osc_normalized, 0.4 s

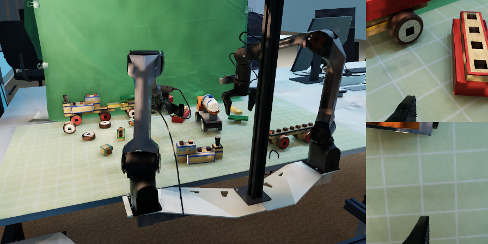R 274 -144 128, 16 -6 -99, -2 -100 6, 90. L 478 78 82, 77 -48 -42, -54 -84 -3, 96. Camera -689 424 499, 88 -31 -36, -33 -94 0

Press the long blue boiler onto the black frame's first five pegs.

[-0.058, 0.284, -0.062, -0.031, 0.058, 0.457, -0.79, 0.000, 0.000, 0.000, 0.000, 0.000, 0.000, -0.94]
